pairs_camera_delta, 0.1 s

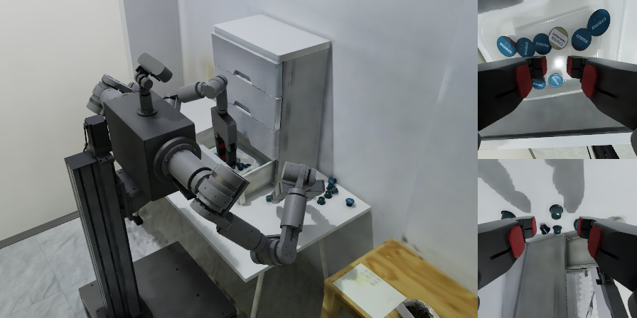R 222 171 1972, -6 24 97, -100 4 -7, 106. L -58 23 2210, 5 79 61, 42 54 -73, 58. Camera 1316, 0 -83 -56

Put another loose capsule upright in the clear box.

R: position x=-1 y=+11 z=+16 rotation rx=-0.2 ry=+0.1 rz=-0.4 grip=-1 | L: position x=-1 y=-19 z=-15 rotation rx=-0.1 ry=+0.1 rz=-0.3 grip=-10
